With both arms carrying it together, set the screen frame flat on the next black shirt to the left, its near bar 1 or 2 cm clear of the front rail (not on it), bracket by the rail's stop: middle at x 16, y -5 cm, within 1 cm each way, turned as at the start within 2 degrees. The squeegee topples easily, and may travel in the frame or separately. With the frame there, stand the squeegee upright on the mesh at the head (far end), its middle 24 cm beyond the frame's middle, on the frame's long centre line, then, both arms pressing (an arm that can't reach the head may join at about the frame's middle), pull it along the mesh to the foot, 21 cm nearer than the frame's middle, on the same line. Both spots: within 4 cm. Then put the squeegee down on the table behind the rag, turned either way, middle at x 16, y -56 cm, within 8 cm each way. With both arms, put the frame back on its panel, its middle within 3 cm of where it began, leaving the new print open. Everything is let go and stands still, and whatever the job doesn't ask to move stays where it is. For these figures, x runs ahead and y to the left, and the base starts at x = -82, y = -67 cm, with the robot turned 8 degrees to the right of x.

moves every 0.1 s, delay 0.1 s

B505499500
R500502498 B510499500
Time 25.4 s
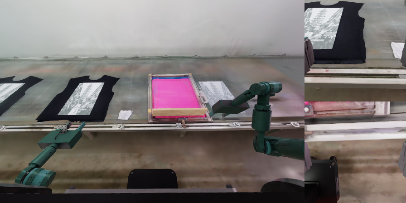C549 R612651350497598521600504497080e632627291 L382647334499539592600500501080e382623194 E500548

R500503498 B515498501
R500502499 B518497501
B519497500
B519497500
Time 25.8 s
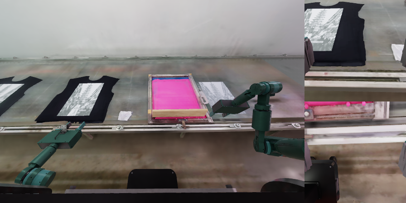C548 R610651354496598521600504499080e631627295 L380647334497539592600500503080e383624194 E500548

B519497501
B519496501
B519496500
B519496500
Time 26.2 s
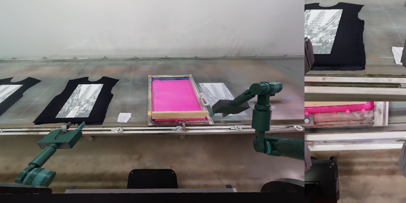C549 R610649352496598521600504498080e631626294 L380645334498539592600500502080e382622194 E500548

B519496501
B519497501
B519497500
B519497500
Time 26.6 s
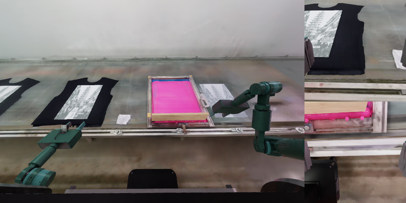C548 R611650353497598521600504498080e631626294 L380646336498539592600500502080e382623196 E500548

B519496501
B519496501
B519496501
B519496501
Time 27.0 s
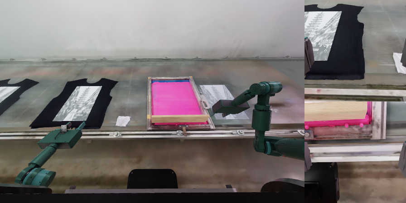C549 R612650351497598521600504498080e633627292 L382646334498539592600500502080e384623194 E500548

B519497500
B519497500
B519497501
B519496501
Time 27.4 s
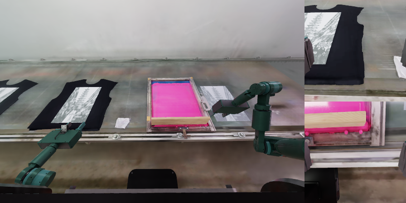C549 R610651352497598521600504498080e630627293 L380647334498539592600500502080e382623194 E500548

B519496500
B519496500
B519496501
B519496501
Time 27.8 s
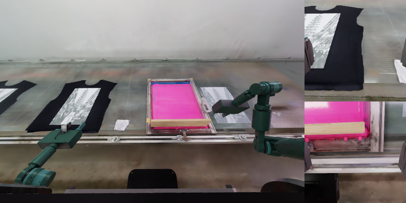C549 R610651352497598521600504498080e630628293 L380647334498539592600500502080e381624194 E500548

B519497500
B519497501
B519497501
B519496500
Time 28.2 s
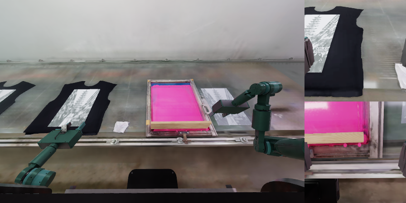C549 R611654356496598521600504499080e632630297 L381650337497539592600500503080e384627196 E500548

B519496500
B519496501
B519496501
B519497501
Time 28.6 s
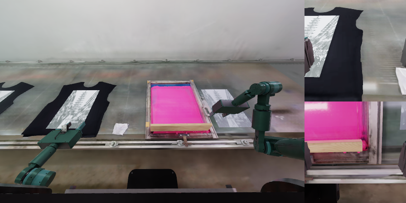C548 R613649356497598521600504498080e633626297 L383645339498539592600500502080e384622199 E500548

B519497500
B519497500
B519496501
B519496501
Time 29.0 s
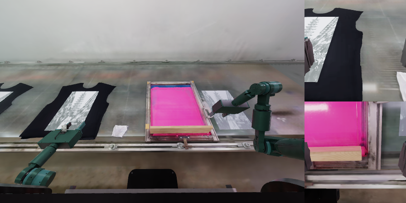C548 R609651356497598521600504498080e629627297 L379647339498539592600500502080e380623199 E500548

B519496501
B519496501
B519497500
B519497500
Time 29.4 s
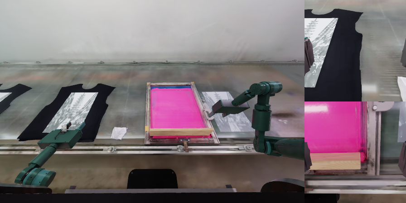C548 R612650353497598521600504497080e632627294 L382646336499539592600500501080e383623196 E500548

B519497501
B519496501
B519496500
B519496500
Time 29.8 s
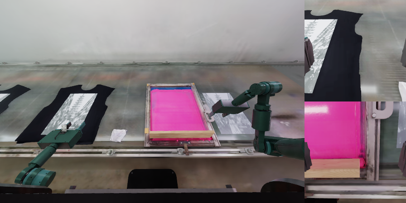C549 R613655351497598521600504496080e632631292 L383650337500539592600500500080e382627197 E500548

B519496501
B519497501
B519497500
B519497500
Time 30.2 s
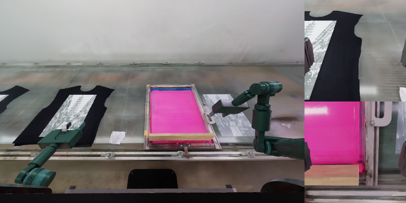C549 R608651352497598521600504498080e628628293 L377647335498539592600500502080e379624195 E500548

B519496501
B519496501
B519496501
B519496500
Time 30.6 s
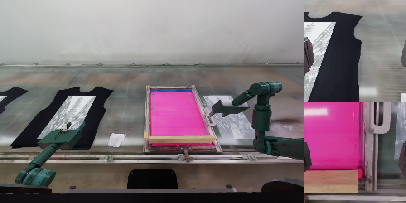C549 R610655353497598521600504498080e630631294 L380651336498539592600500502080e381628196 E500548

B519496500
B519496501
B519497501
B519497501
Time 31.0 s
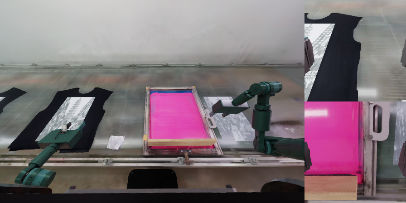C549 R615651350497598521600504498080e636627291 L385647332498539592600500502080e387623192 E500548

B519497500
B519496500
B519496501
B519496501
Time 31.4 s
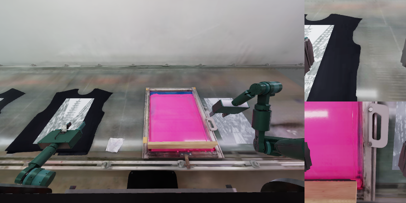C548 R612650351497598521600504498080e632627291 L382646334498539592600500502080e383623193 E500548

B519496501
B519497500
B519497500
B519497501
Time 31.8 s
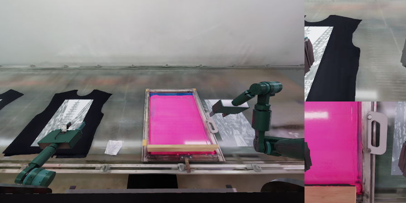C549 R609653351497598521600504498080e629629292 L379649334498539592600500502080e381625193 E500548

B519496501
B519496500
B519496500
B519496501
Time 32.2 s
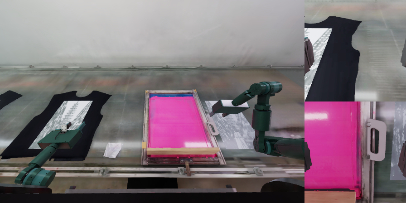C548 R612651352497598521600504498080e632627293 L381646335498539592600500502080e383623194 E500548

B519497501
B519497501
B519497500
B519496500
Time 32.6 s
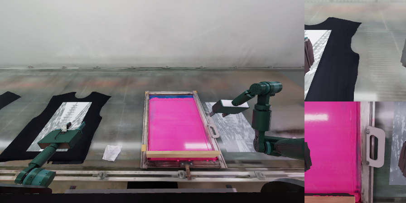C549 R609650350497598521600504497080e629626291 L379646335499539592600500501080e379623194 E500548

B519496501
B514497501
B509498500
hold
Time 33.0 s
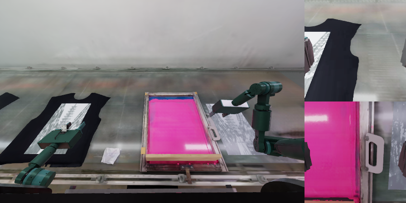C549 R610654349497598521600504498080e630630289 L380650331498539592600500502080e382626190 E500548

hold
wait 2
R500502501e501500499
R501506506501500499500e505500496
R502512511503500499500e510500493
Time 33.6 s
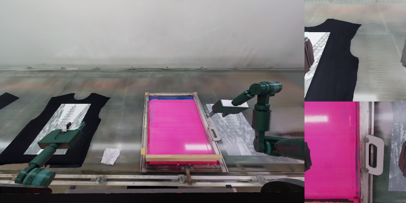C549 R610655349497598522600504498080e632630288 L380650330498539592600500502080e382626190 E500548

R503519515504499499500e514501489
R504525517505499498500e518500487
R504529518505499498500e521499485
R503533516505498499500e522497484
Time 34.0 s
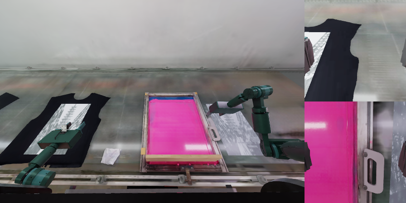C549 R611665357498596529600502499080e638630283 L380650330498539592600500502080e382626190 E500548

R503535514505499500500e523497483
R504536511505499501500e522495484
R504536507505499501500e522494484
R505534502504500500500e520494486
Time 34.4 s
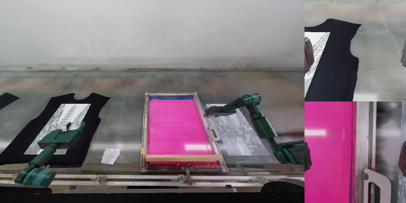C549 R612678362497594535600503501080e646629278 L380650330498539592600500502080e382626190 E500548

R505531499503500501500e517494488
R506527497e515494490
R505520497501499500500e511495493
R503511498e507497495
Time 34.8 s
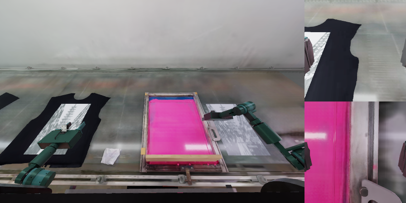C549 R614691362496592539600504502080e653626273 L380650330498539592600500502080e382626190 E500548

R501504499e503499497
hold
hold
hold
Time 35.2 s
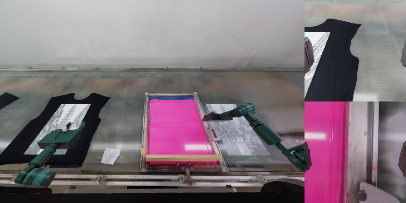C549 R614692362496592539600504502080e654626273 L380650330498539592600500502080e382627190 E500548

hold
L505501502500500499500e500501502
L517505505499501495500e501505507
L535510509498503490500e503509512
L553512514497505485500e505514519
L571513516495507481500e507517526
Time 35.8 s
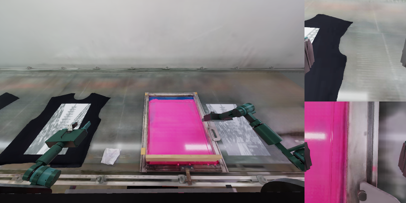C549 R614692362496592539600504502080e654626273 L394654334507541591599486498080e383630196 E500548

L586512514494509479500e508519532
L601510511492510477500e509520537
L611507505490512478500e512520544
L619503497488515480500e514519549
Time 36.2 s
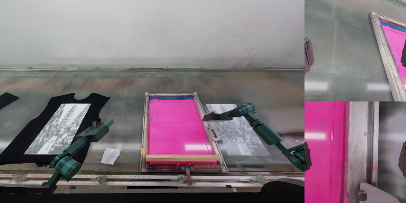C549 R614692362496592539600504502080e654626273 L436659338535545582588453488080e387638211 E500548

L621500486487517483500e515517554
L618500475486518487500e517513557
L610504464485518492500e519509559
L595508458485516498500e520504560
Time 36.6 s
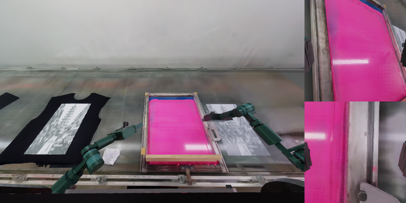C549 R614692362496592539600504502080e654626272 L487660327564551558571432481080e394643234 E500548

L580515453486515504500e521499563
L560521456489514509500e520494562
L539532462492511515500e521489560
L519537474495506518500e520485556
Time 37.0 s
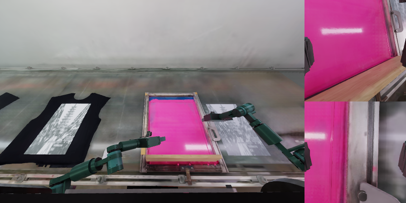C549 R614692362496592539600504502080e654626272 L512668310567565536574436479080e401642256 E500548

L501540487498502521500e520481554
L486539501502499521500e518479549
L475534519506495521500e517476546
L465529532509492521500e517475541
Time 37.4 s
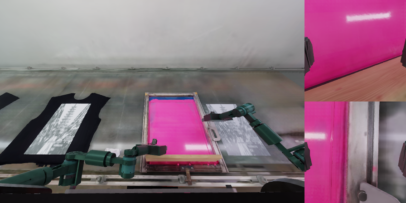C549 R614692362496592539600504502080e654626272 L510688306540585535592465481080e410633280 E500548

L462519540511491519500e515475535
L460511546512490517500e513475532
L463502545512490514500e511478526
L465497543512491511500e509480521
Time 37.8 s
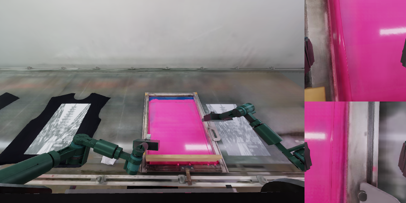C549 R614692361496592539600504502080e654626272 L495694322514585551599489490080e415625293 E500548

L473494536510493508500e506484516
L479494528508494506500e505488511
L488495516505496503500e504493506
L496498506e502497502
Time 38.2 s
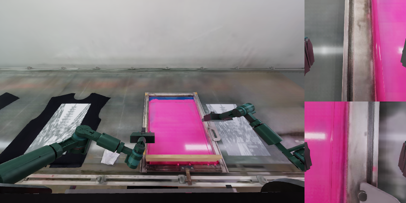C549 R614692361496592539600504502080e654626272 L483692336498578563600502500080e417619300 E500548

hold
hold
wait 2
R502505500 L502505501
R503510500501501501500 L504510501
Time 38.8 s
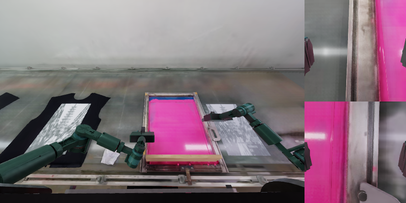C549 R615693362496592539600504502080e654626272 L483693337498577563600502501080e418618300 E500548

R503511500 L504511500
R502508500 L503508500
R502508501 L502508501
R501508501 L502508501
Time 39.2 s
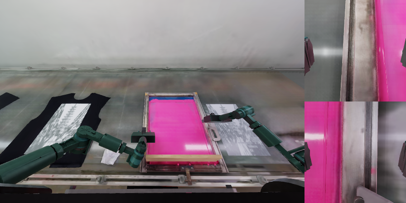C549 R616697361495592540600505501080e654627271 L484696337498577563600502501080e419619298 E500548

R501508501 L502508501
R501507501 L502507501
R501506501 L501506500
R500504500 L501504500
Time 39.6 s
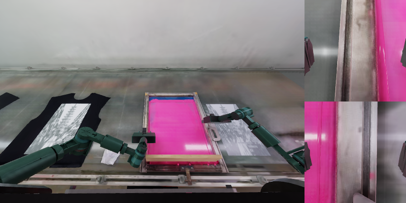C549 R617700362495592540600505501080e653627270 L485700338498577563600502501080e420619297 E500548

R500504500500500500493 L501504500500501500493
R500505501500500500493 L500505501500501500493
R500505501 L500505501
R500504501 L500504501
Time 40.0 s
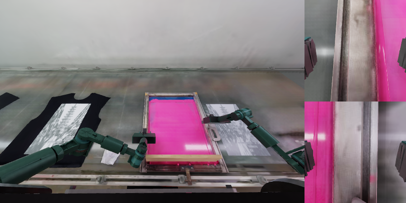C549 R617702362495592540600505501074e652628270 L485701338498577563600502500075e421620296 E500548

R500503501 L501503500
R499503500 L501503500
R499503500 L500503500
R500503500 L500503501
